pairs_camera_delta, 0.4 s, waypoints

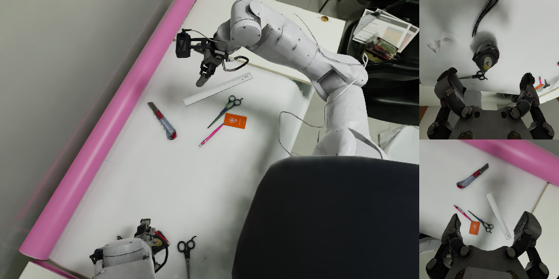R -39 -230 853, -54 28 79, 1 -94 35, 120. L -178 306 766, -3 19 98, -15 -97 19, 120. Camera 917, 0 -38 -92

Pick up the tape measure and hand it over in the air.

L: position x=+1 y=+24 z=+67 rotation rx=-0.1 ry=+0.6 rz=+0.9 grip=-26
